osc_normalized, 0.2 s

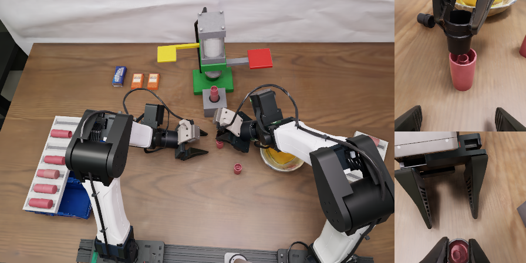R 339 8 79, 15 76 -63, 99 -17 3, 19. L 336 60 23, 9 -91 -41, -100 -9 0, 58. Camera -6 -4 856, 41 10 -90, 6 -100 -8

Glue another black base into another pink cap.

[-0.006, -0.001, -0.045, -0.015, 0.024, 0.001, 0.73, 0.000, 0.000, 0.000, 0.000, 0.000, 0.000, -0.24]
